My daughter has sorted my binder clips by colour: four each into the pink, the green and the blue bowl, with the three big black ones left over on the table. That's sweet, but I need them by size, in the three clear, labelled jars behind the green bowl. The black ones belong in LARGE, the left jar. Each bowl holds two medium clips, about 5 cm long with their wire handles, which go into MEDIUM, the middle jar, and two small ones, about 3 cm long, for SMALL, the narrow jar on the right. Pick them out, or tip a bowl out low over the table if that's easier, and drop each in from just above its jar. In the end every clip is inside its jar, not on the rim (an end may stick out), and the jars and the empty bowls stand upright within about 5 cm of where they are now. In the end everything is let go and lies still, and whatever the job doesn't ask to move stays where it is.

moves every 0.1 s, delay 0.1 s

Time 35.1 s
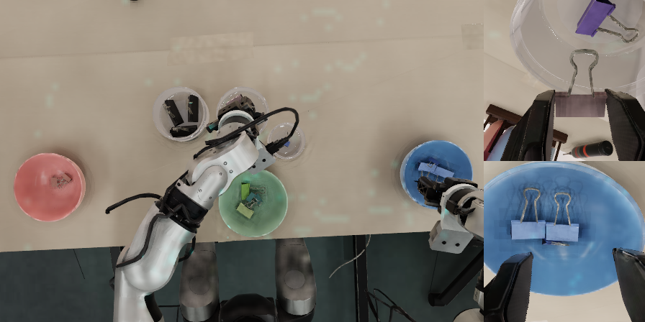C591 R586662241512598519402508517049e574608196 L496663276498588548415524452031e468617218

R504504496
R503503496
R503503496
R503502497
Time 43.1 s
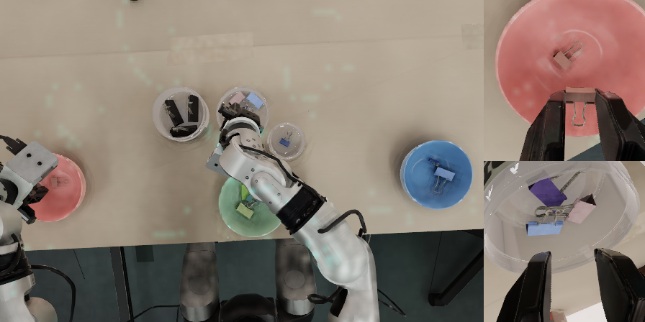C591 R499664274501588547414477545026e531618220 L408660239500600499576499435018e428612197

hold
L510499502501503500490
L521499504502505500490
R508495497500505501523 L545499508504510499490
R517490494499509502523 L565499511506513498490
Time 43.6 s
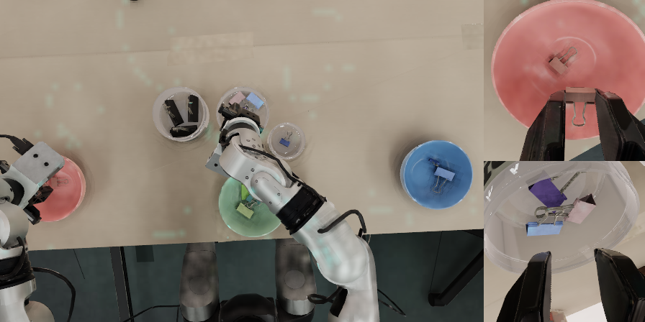C591 R500663274502588547415477546037e534618220 L414660241500600501572501431017e428611197

R537485485498520504512 L577499512507516498490
R552482478497528506500 L580499512507516498490
R563487472496533508500 L581499512507516498490
R562493470497533509500 L580498512508516498490
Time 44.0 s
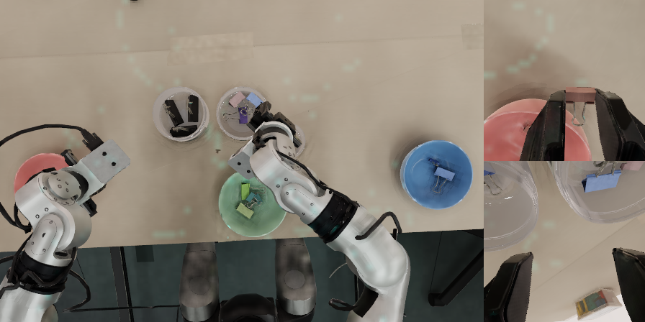C591 R520658269514590542435476572049e547617217 L442660246502600509557506418017e431612201

R565497470497534509500 L578498511508516498490
R566497471498534509500 L577498512509515498490
R566497472497534509500 L576497513509514499490
R566497472497534509500e532488470 L575496513509514499490
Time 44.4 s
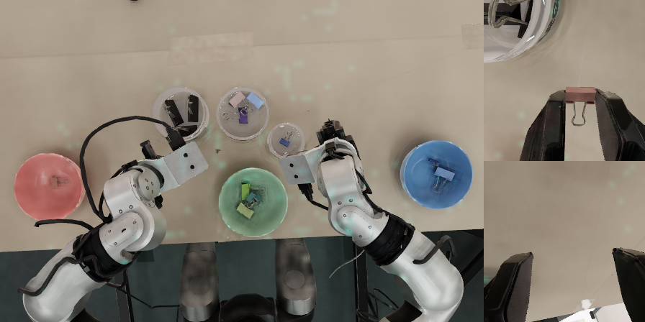C591 R543658260521593531469476592049e562617210 L468661250506599516540512409017e441614210

R567498473498534509500e527486470 L573496515509514499490
R569501472497534508500 L571497516509514498490
R567503472496533508500 L572498517509514498490
R567501475497534508500 L572499517509514499490
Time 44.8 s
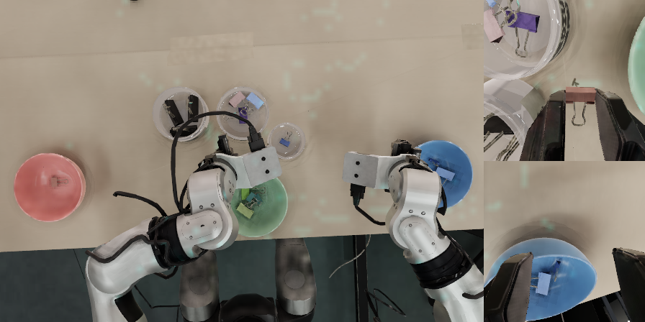C591 R572658249523596515518481596049e572613200 L500660255513596524519521404017e463617217

R555503480499527506500 L564502516509513499490
R545505484499522505500 L555505516508511500490
R527510491500512503500 L535504514506507500490
R516513496500506501500 L523503511505505500490
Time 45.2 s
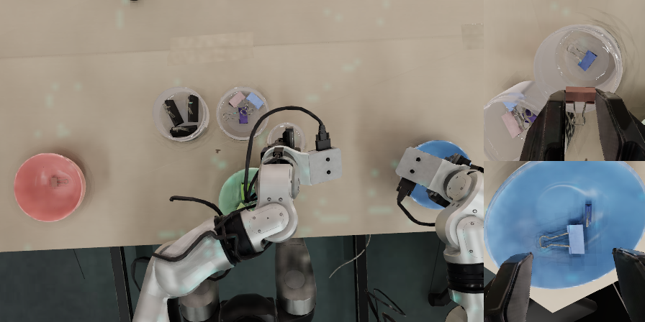C591 R588660244521598506545485588049e575612196 L522662258518594529504528404017e480617216

R506510499 L507501508503502500490
R503504500 L504500504502502500490
R503501499 L502498502
R503501499 L502498501
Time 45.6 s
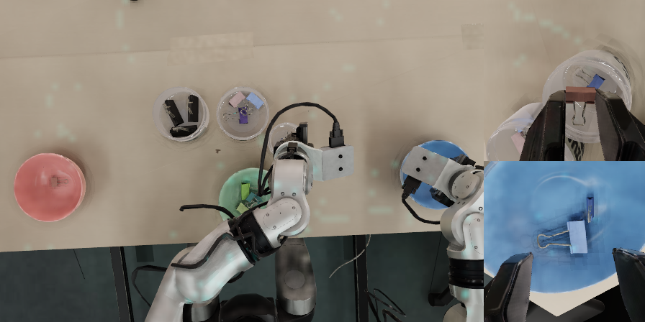C591 R589662244520598506546485588049e575613196 L524663260519594530504530405017e485617214

R503501499 L502498500
R503501499 L502498500
R502500499 L502499500
hold
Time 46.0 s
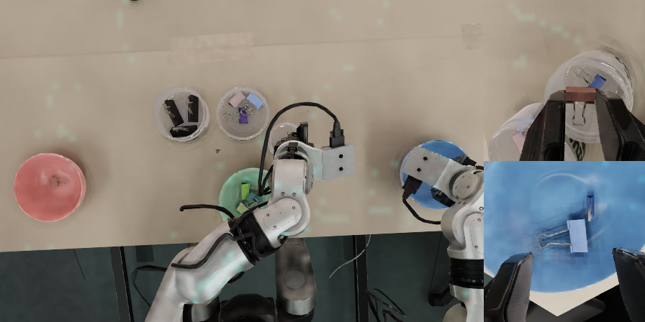C591 R589662243520598506546485587049e575613196 L524662260519593530503530405018e485617214

hold
hold
hold
R501508506504496502473 L500500500500500501515
R501516514507493504473 L500500500500500500515
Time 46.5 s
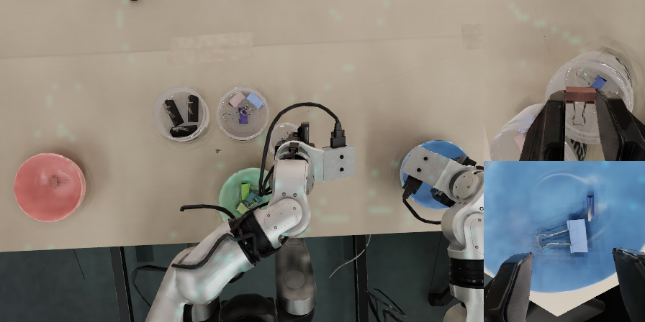C591 R590663244520598507546484588043e575614196 L524662261519593531503531405019e485617214

R500521517508492506485 L499500500500500500511
R499521518508493506500
R501520512505496504500 L491497498499499501520
R501519508503498502500 L482493497499499501520
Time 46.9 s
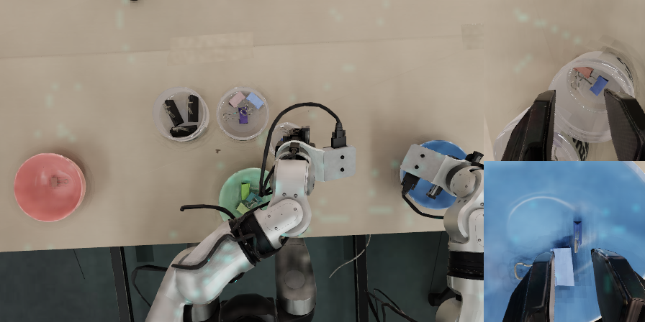C591 R590671249514598516539479590022e574618197 L523661261519593531503532405039e482616215

R501515505 L461489492497499503511
R501512503 L447488485495500504500
R501506501 L436492481494500504500
R500503500 L436498478494501504500
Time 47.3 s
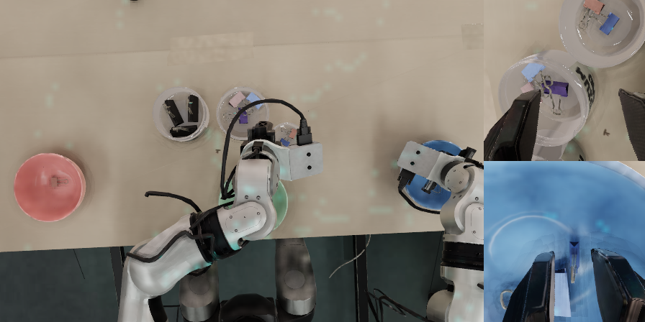C591 R591675250513598518539478589022e573620198 L503657260513595530506529405050e465614217

L436501478494501504500
L436501479494502504500
R499501499499500500478 L435501480494502504500
R499501499499500500478 L435501482494502503500
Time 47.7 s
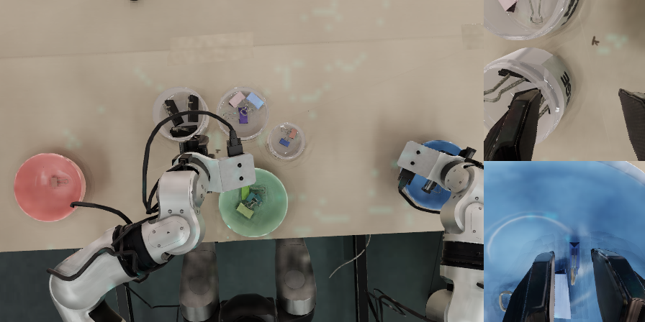C591 R591676250513598518539478589008e573621199 L475657253506597524507524403050e444612211

R499501500499500500491 L436501483494502503500
L435501484495502503500
R498491497 L434500485495502503500
R497481495 L433500487496502504500
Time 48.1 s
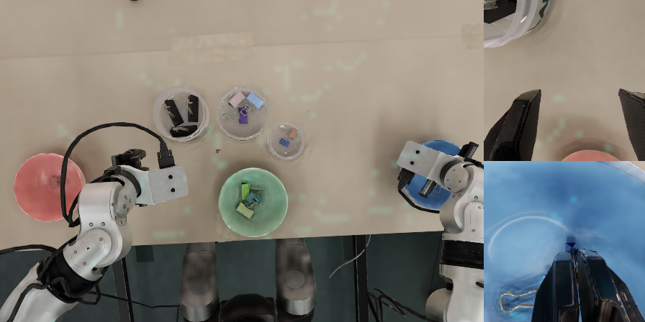C591 R591675250513598517540479589003e573619197 L449657246500599517508517402050e429609199

R493467488 L431499489496501504500
R491459483 L429499489496501504500
R490465485 L430501488496500504500
R489477491 L432504488496500503500
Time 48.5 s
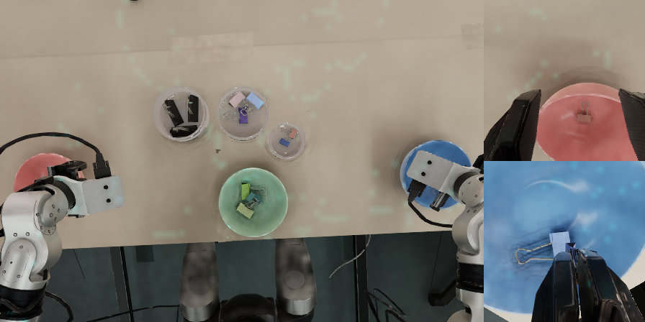C591 R590663244514598517540479589003e576613193 L424657241495599512507512401050e424608189

R493489496 L445508490497500503500
R497494499 L457510492498499502500
R498497501 L477513496
R500497501 L489515499
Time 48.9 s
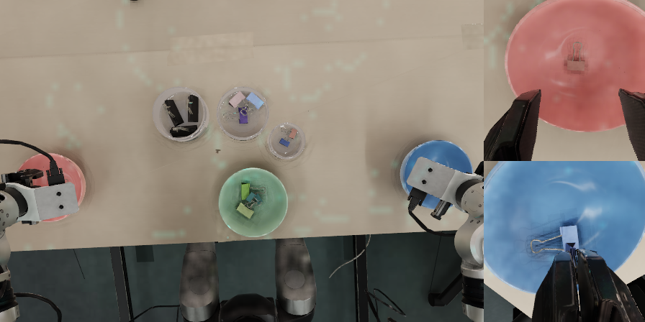C591 R589661243513598516539480590003e577611190 L408661238491599509507509401050e424609189

R500497501 L496510500
R500497501 L498504500
R500497501
hold
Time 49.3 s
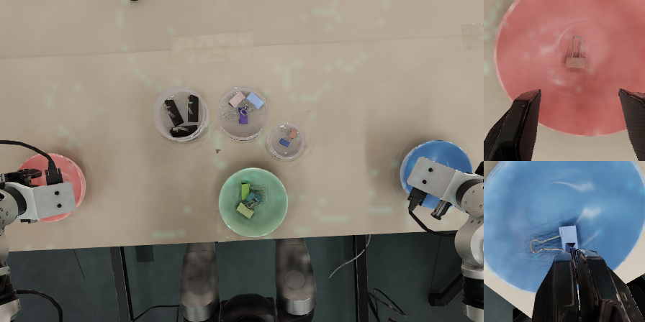C591 R588660243513598517539479590003e577611190 L407663238491599509507509401050e424611189

hold
hold
hold
hold
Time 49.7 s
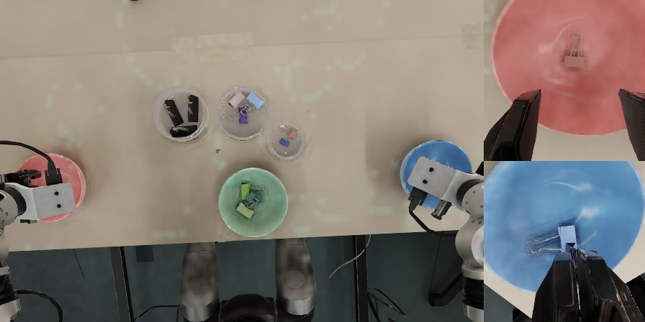C591 R588660243513598517539479590003e577611190 L407663238491599508507509401050e424611189

hold
hold
hold
hold
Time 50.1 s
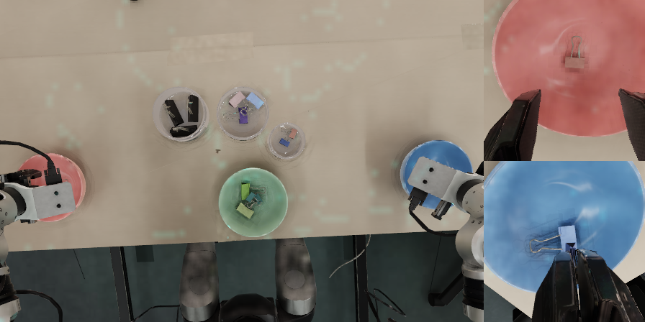C591 R588660243513598517539479590003e577611190 L407663238492599509507509401050e424611190

R490499502501499500498 L498510501499502500480
R480499505502498500498 L495521502499504500480
R458498511503495500498 L494527503499505500489
R440499516504494500498 L493527502499504500500
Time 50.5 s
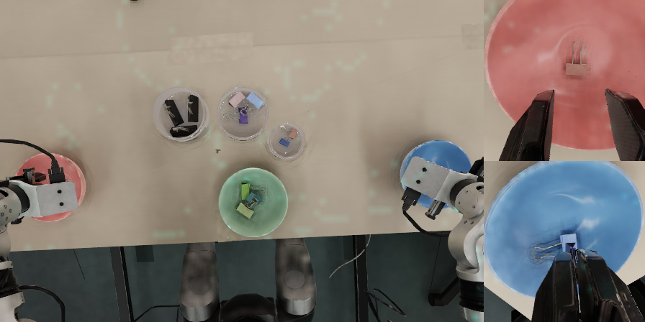C591 R582659245512597519538478590003e576611193 L407669239493599508504508400031e425614192

R428500519505493499498 L494524502
R428501517504494498498 L494521501
R429501517504494498498 L494516500
R430501517505494498498 L495512499
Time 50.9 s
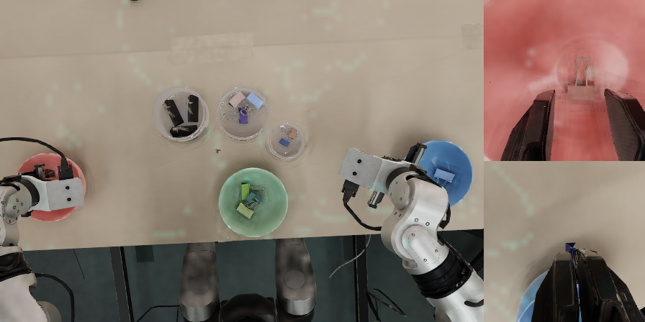C591 R553658252508596526528473592003e569614203 L406677240494599508502509400031e427619196

R431503517505495498498 L496507498
R431503518505495498498 L497503498
R442507517505496497498 L498502497499501502469
R452510517505498497498 L498502497499501502469
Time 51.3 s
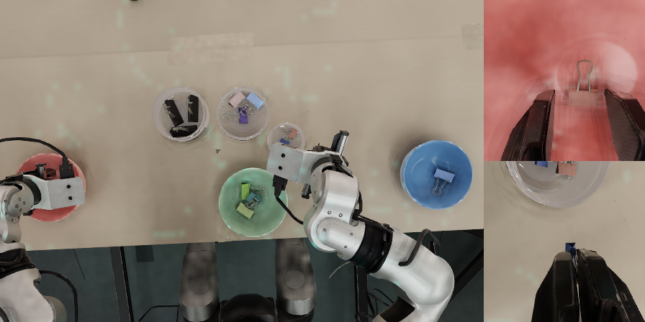C591 R526660257506595531519468593003e554617215 L405678240494599509502509400018e427620197

R469509514505499498498 L498502497499501501483
R480505511504499498498 L498502498498500501483
R492501507503499498498 L499491497498500501483
R495500504 L500480495
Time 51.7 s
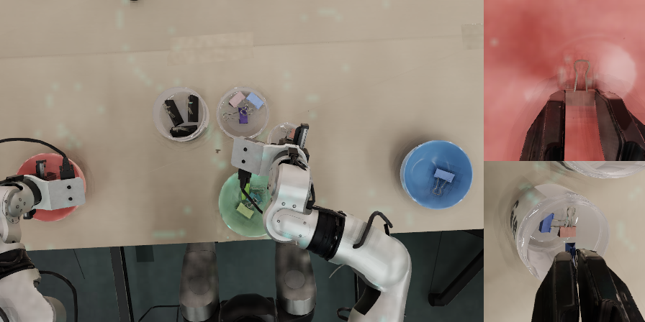C591 R517663259506594533518466592003e544620219 L405678240493599508502509400018e427618195

R498498503 L506464494
R497498503 L510453494
R497498503 L511461496
R497498503 L510474498
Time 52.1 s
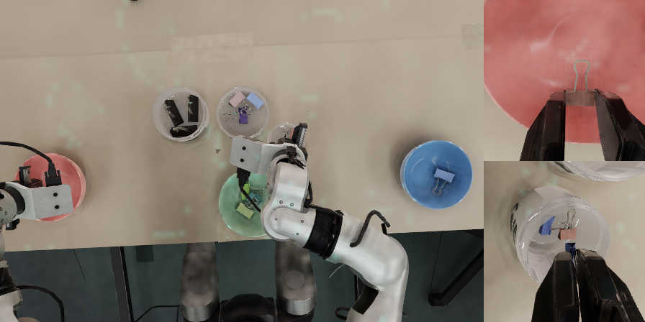C591 R518663260507594534518465592003e543620219 L405663238492599508502508400018e424612191

R498498501 L507488499
R498499501 L504493501
L503497502
L503497502
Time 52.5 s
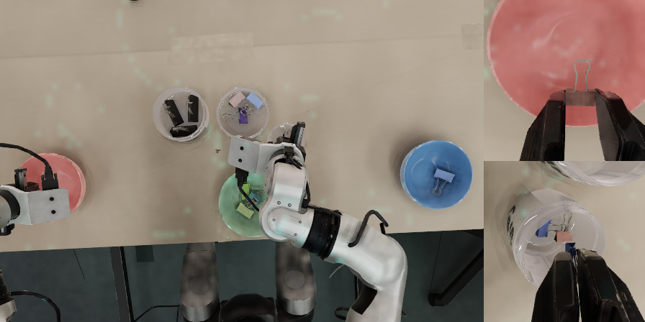C591 R517663260507593535517464592003e543620219 L407661237492599506501506400018e424610189

L503497502
L503497503
L502498502
hold
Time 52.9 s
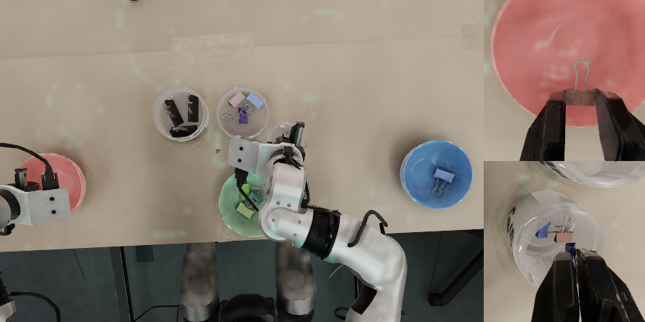C591 R517663260507593535517464592003e543620219 L407660237492599507501507400017e424610189

hold
hold
hold
R500500500500500500515 L509499502501500499490
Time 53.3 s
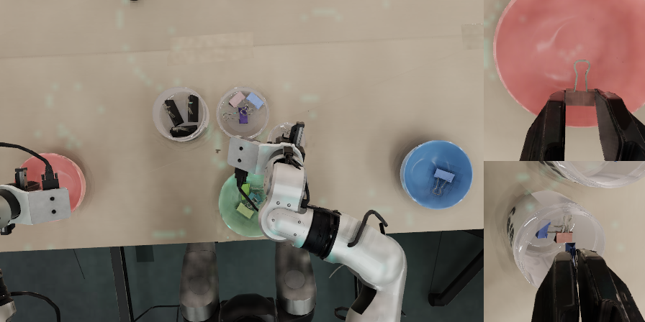C591 R517663260507593535517464592003e543620219 L407660237493599508501508400017e424610189

R500500500500500500515 L519498504
R500500500500500500510 L542498508502501496490
L560498511503501494490
R508496498499502500533 L572499513503501493490
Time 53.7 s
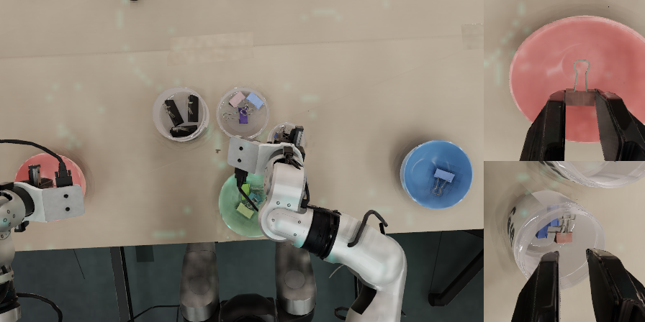C591 R517663260507593535517464592016e544620219 L419659240497599510501510401017e424609189

R516493496498503500533 L576500514503501493490
R537489490494505499519 L577500514503500493490
R551488484490507499500 L575499513503499493490
R561493481489507498500 L574499513503499493490
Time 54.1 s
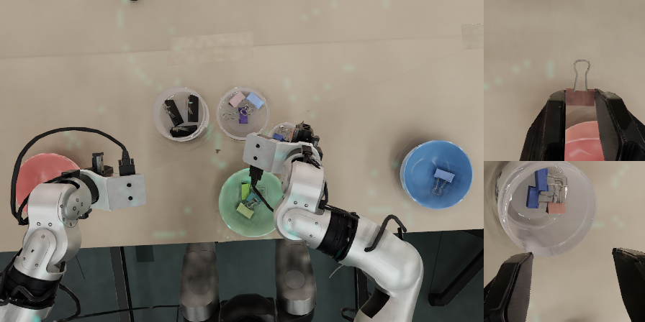C591 R530658259512594531524467591049e551616216 L447660246506599513500513401017e428610197

R562499478488507499500 L573498514503499493490
R564503478487507499500 L572498515504499494490
R564503479487507499500 L571497516505499494490
R565503480487507499500 L570496517505498493490e546513529
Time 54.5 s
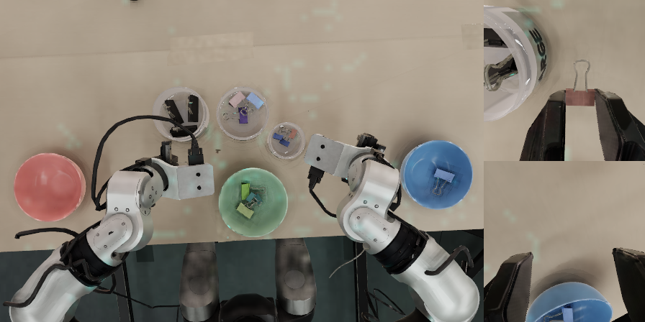C591 R554657253517597517532478592049e564612208 L475660251515598516499516401017e440613209

R568503480488508499500 L570495518505498493490e551513524
R565504481488508499500e512492484 L568495520506497493490
R562504482489508500500e506494491 L566496521506497493490
R550508485491507500500 L558498520506497494490
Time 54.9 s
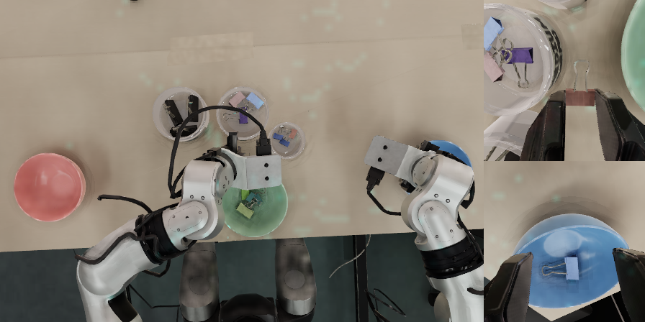C591 R578657248521598503540489591049e570610203 L503661255524595518501519402017e459617217

R540512486493506500500 L551501519505498495490
R523514491495504500500 L534502516504498497490
R512516494497502501500 L521501513504499498490
R505511496 L508499510504499500490
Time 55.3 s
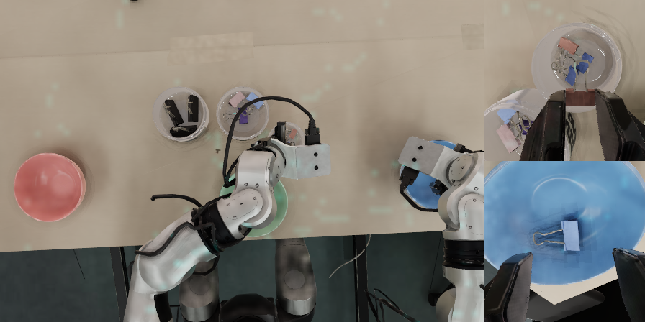C591 R588661246523597496544493589049e570611202 L517662259529594520503520402018e473619217

R503506496 L504497506504501500490
R501503497 L502496504503501501490
R501503497 L502496502503502501490
R501503497 L502497502503502501490
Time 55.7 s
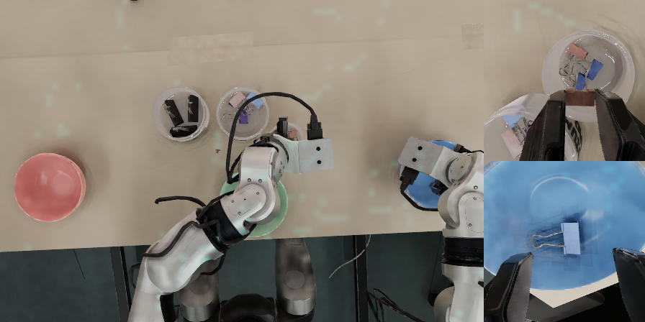C591 R589662245523597496544493590049e570611203 L518663261529593522505521402018e476619217

R501502498 L502497502503502501490
R500501498 L501497501
L501498501
hold
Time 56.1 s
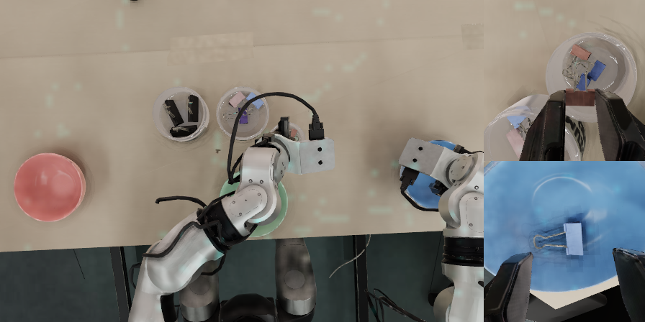C591 R589663245522597495545494589049e570612203 L519662261529593523504523403018e476618217

hold
hold
hold
R505509500500501500480 L500500500500500500515
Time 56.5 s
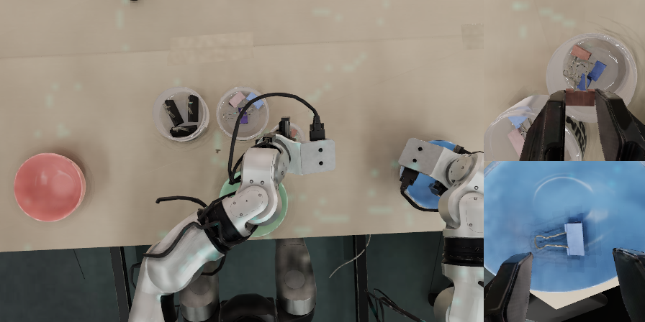C591 R589663245522597495545494589049e570612203 L519662261529593524503524403018e476618217

R510518500501502500480 L500500500500500500514
R512523500501502500490 L500500500500500500511
R510523502502502500500
R508521502 L493494498500498501515
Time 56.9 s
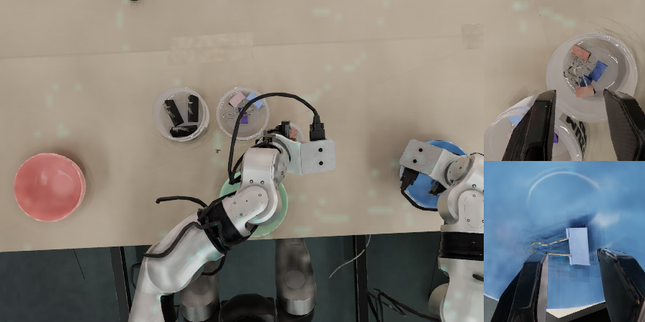C591 R592671244522597494547495588030e569616203 L519662261529593524503524403030e475618217

R507519502 L487488497501496501515
R505514502 L467480492502491503508
R503511502 L454475487503487504500
R502505501 L441480483504485505500
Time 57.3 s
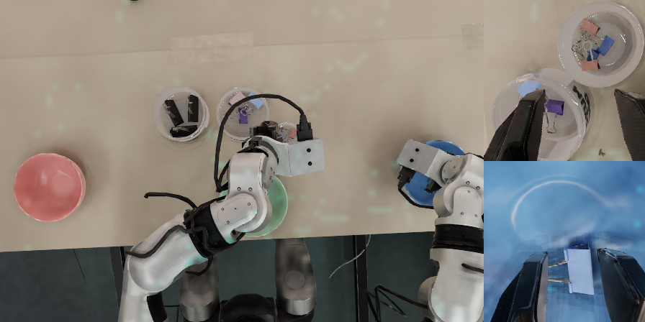C591 R594677244522597495547494588030e568619205 L507655261521593530513528405044e466616217

R501502501 L439489479504485504500
L434496479504485504500
L434499479504485504500
R500500501500500500470 L434499481505486504500
